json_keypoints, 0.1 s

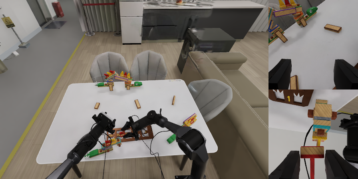R 270 69 150, -17 82 -54, -96 -26 -9, 30. L 339 160 229, 84 -32 -45, -51 -76 -41, 56. Camera -68 23 907, 69 -3 -72, -5 -100 0
{"right": {"points": [289.9, -29.5, 215.7, 294.0, 75.7, 152.8, 245.6, 62.6, 148.0]}, "left": {"points": [238.4, 198.1, 282.9, 319.6, 131.6, 213.5, 357.9, 189.1, 244.5]}}

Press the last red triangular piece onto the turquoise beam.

{"right": {"points": [281.7, -11.9, 217.6, 264.6, 89.3, 154.7, 245.3, 84.0, 154.6]}, "left": {"points": [241.6, 217.3, 294.3, 327.7, 159.3, 222.9, 358.0, 225.3, 246.9]}}
